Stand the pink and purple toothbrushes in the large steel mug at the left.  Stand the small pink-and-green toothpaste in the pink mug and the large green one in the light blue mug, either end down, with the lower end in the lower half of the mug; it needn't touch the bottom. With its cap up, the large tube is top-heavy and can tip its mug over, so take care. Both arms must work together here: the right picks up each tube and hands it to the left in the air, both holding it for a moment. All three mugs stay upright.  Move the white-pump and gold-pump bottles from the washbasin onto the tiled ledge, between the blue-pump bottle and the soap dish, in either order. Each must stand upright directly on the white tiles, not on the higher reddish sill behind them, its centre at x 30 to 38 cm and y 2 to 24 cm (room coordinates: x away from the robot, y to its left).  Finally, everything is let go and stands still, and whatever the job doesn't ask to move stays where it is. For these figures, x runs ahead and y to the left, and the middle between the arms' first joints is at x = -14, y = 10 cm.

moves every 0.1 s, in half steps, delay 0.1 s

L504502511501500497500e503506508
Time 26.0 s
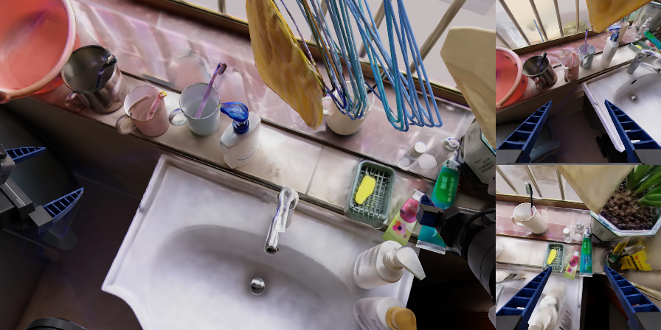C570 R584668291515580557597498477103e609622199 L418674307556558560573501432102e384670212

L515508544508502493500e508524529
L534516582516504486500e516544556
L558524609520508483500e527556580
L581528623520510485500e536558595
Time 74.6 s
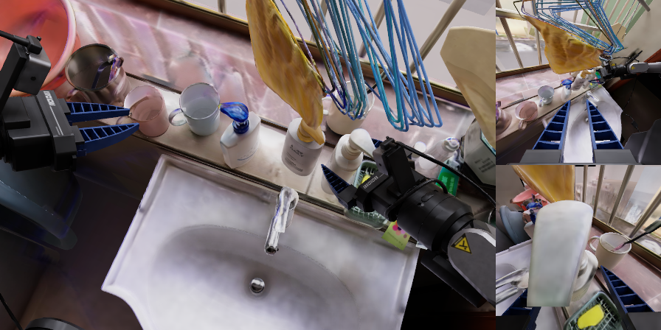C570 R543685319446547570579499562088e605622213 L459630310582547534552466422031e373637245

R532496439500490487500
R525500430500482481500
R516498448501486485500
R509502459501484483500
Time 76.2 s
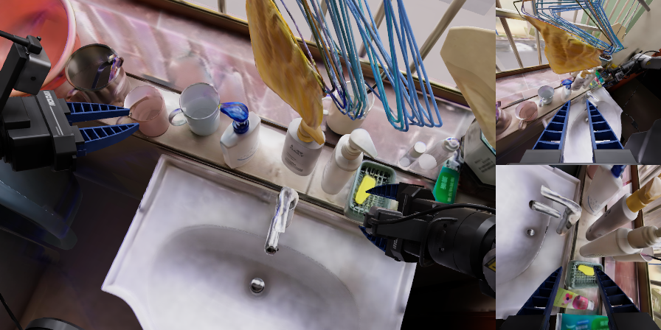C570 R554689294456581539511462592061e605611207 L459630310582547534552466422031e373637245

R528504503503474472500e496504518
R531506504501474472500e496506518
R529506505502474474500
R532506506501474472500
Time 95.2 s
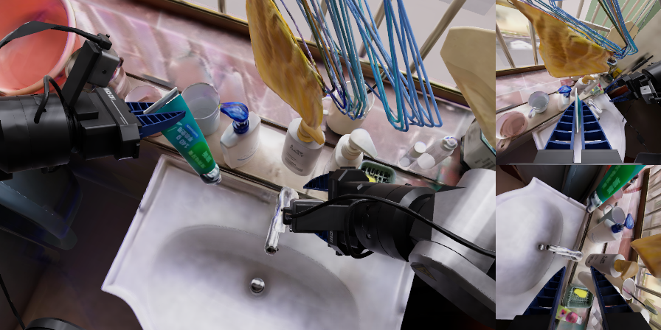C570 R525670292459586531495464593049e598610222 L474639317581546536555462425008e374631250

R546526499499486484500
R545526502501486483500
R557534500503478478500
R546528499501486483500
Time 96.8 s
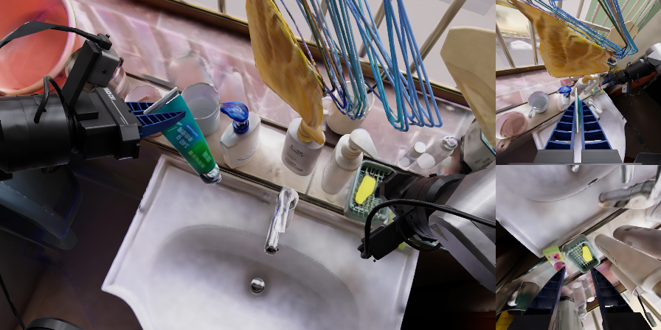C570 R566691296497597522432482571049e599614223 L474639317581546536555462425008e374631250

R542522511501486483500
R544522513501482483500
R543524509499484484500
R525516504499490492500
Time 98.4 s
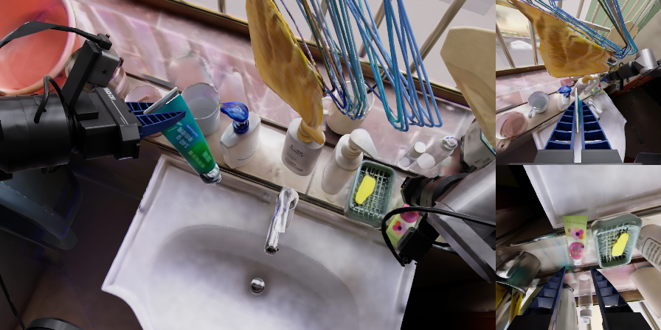C570 R583699301515596524416499554049e598614225 L474639317581546536555462425008e374631250

hold
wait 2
L499500511501500504492e501490504
L498500537507498508492e508468516
L496500571511498515492e516442528
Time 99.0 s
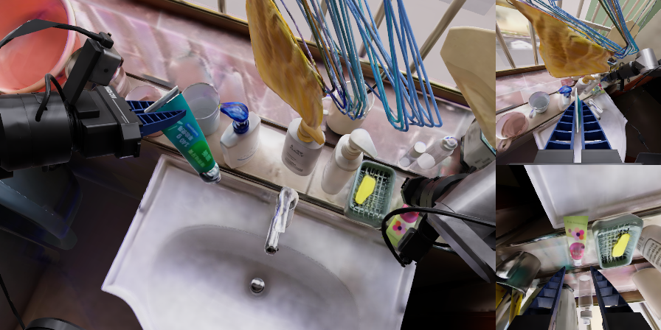C570 R583700301515596524416499554049e598614225 L474638320580547537556466424008e375627253

L496502596516498522492e529422543
L501504611519498525492e541414552
L504508613522498527492e550420555
L507512603522500527492e555432551
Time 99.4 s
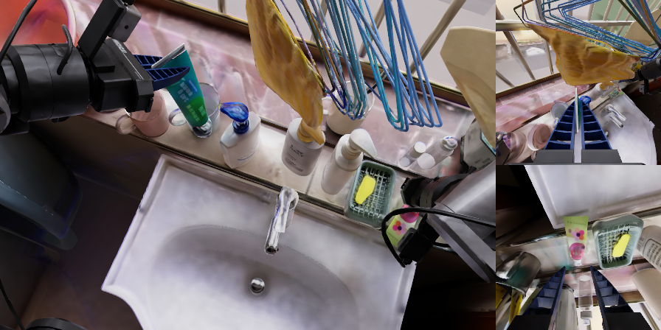C570 R583700301515596524416499554049e598614225 L474639341571554545560487421008e382613261

L511510583518500521492e551450544
L507508552511500513492e535470528
L501502523504500507492e515486512
L498496507
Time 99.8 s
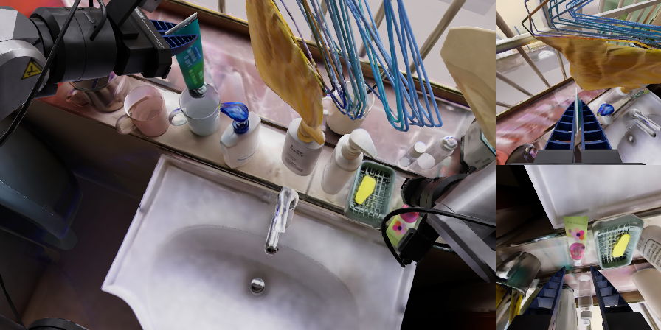C570 R583700301515596524416499554049e598614225 L476640353565557549560500420008e389605267

hold
hold
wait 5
L501516504e501500502
L505552509e503504508
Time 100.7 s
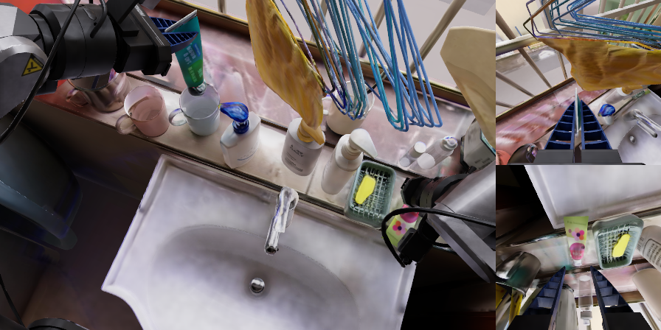C570 R583700301515596524416499554049e598614225 L476640353565557550561500421008e389605268

L506600506e506508511
L504634501e507510515
L497642492e506512517
L491624486e504512513
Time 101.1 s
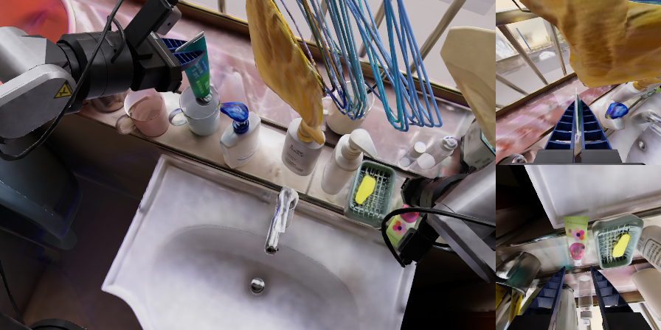C570 R583700301515596524416499554049e598614225 L477662355566556550561500421008e390607270

L490584484e503510508
L495536491e501504504
L501508496
L501506497
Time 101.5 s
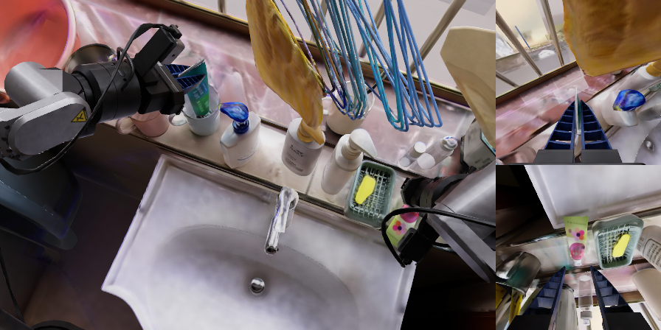C570 R583700301515596524416499554049e598614225 L476672353565557550561500421008e391608271

L501506497
L501506496
L499506496
L499504498
L499504498
L499504498
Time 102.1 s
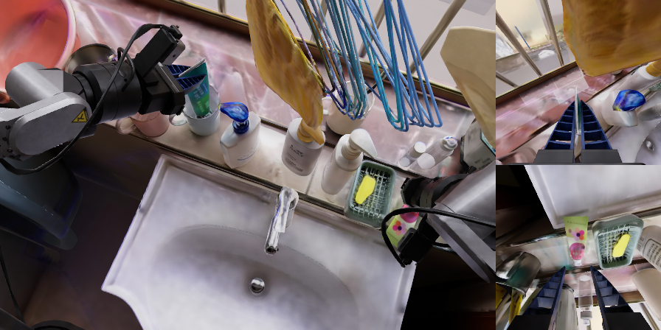C570 R583700301515596524416499554049e598614225 L476672353565557550561500420008e391608271

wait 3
L499502498500500500532
L499502498500500500532
L500498500500500500525
L501492504502500499506
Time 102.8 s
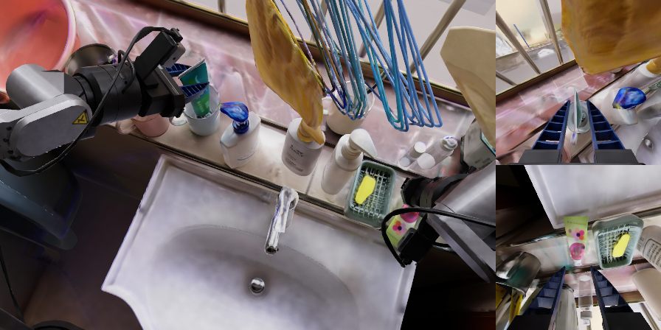C570 R583700301515596524416499554049e598614225 L476673352565558549560500420038e391608271

L501492504
L501494504
L501496504
L496486499
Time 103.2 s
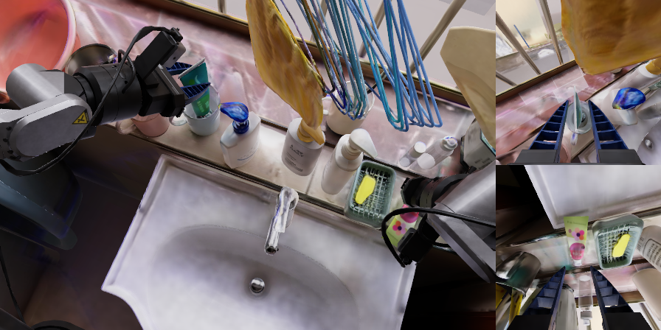C570 R583700301515596524416499554049e598614225 L476673353565557550561500420039e390608271

L492478494
L491472492
L495476491
L493476492
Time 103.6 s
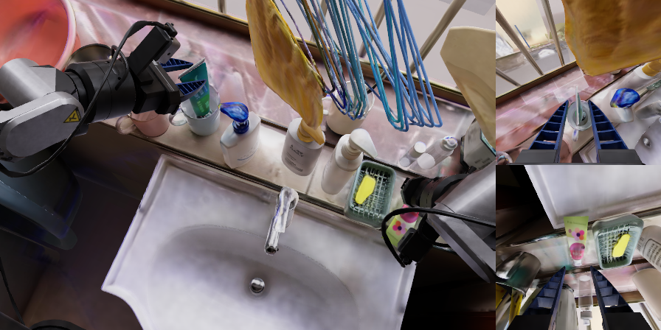C570 R583700301515596524416499554049e598614225 L474668352565557550561500421039e388609269

L493474492
L491472492
L493472492
L492472490
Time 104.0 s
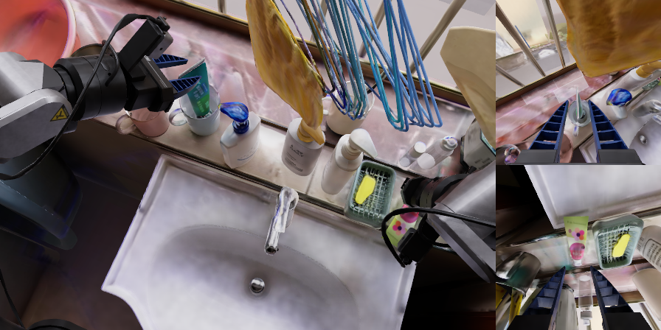C570 R583700301515596524416499554049e598614225 L472663351565557550561500421039e386610266

L495476491
L499486496
hold
hold
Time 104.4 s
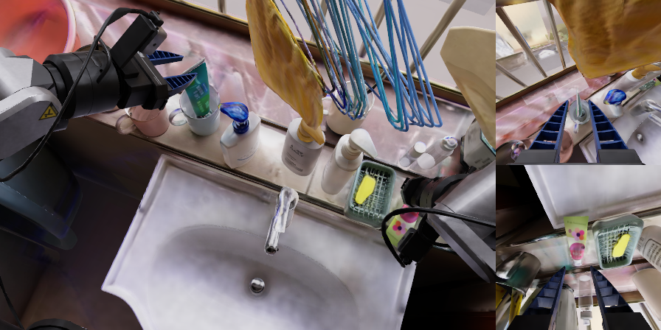C570 R583700301515596524416499554049e598614225 L472660350565557550561500420039e384611264

hold
L501492489497500497500e494504494
L503466465487496487500e482514479
L503432434477494476500e467526458
L496406406473492471500e459538442
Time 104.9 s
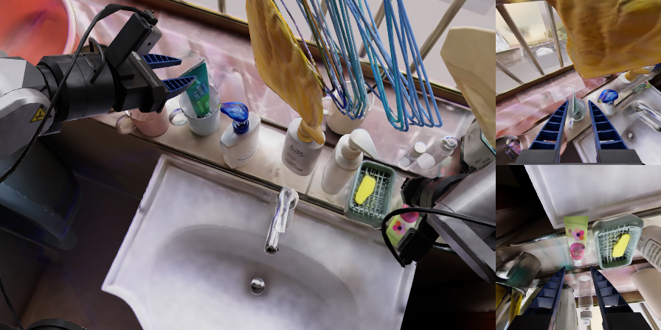C570 R583700301515596524416499554049e598614225 L472653342569556546562487423039e381614259

L478402389472490473500e457546428
L461412382476490479500e461548422
L453432391480488485500e468546424
L454458412485488494500e480538439
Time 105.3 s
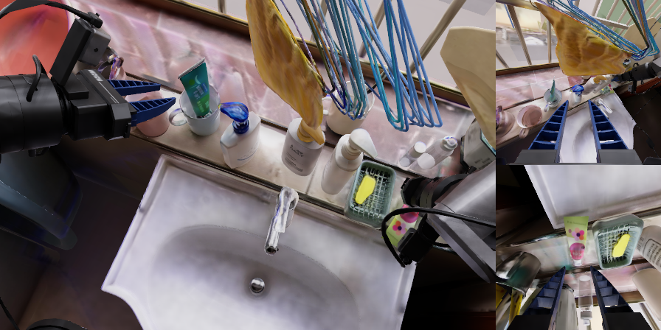C570 R583700301515596524416499554049e598614225 L465636320574553541564463433039e374622247

L469480445493492498500e489526461
L489492479e496512482
L498498494
hold
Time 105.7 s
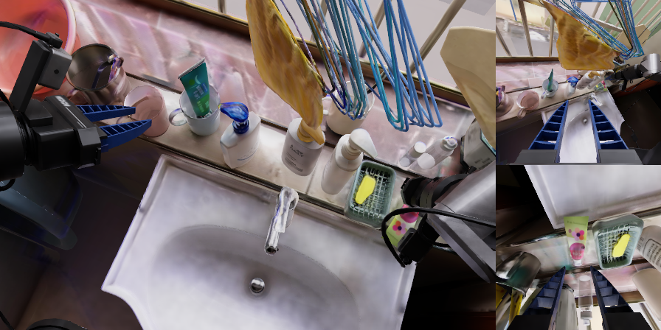C570 R583700301515596524416499554049e598614225 L461634313573554543566461436039e372626240

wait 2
R503514503
R504530507
R507542508498498501500
R507546508
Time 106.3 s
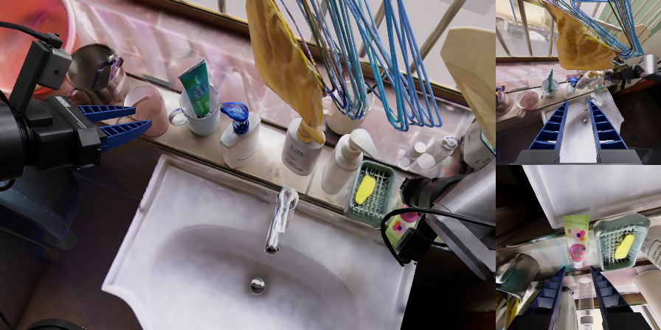C570 R584704302514596524415499553049e597617226 L461634313573554542566461436039e372626240

R508546510
R505544509
R504534507
R504528505
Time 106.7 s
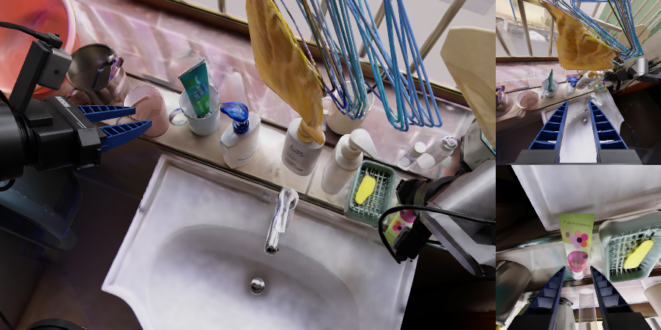C570 R585713304514596524415499553049e597621228 L461634313573554542566461436039e372626240

R503518503
R501512502
R501506502500500500460
R498504501500498500460
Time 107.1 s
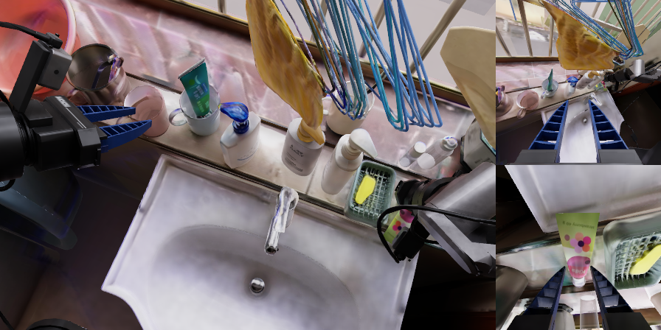C570 R586715305514596524415499553035e596622229 L461634313573554542566461436039e372626240

R500502500500500500465
R500500500500500500468
R500500500500500500468
R500500500500500500468
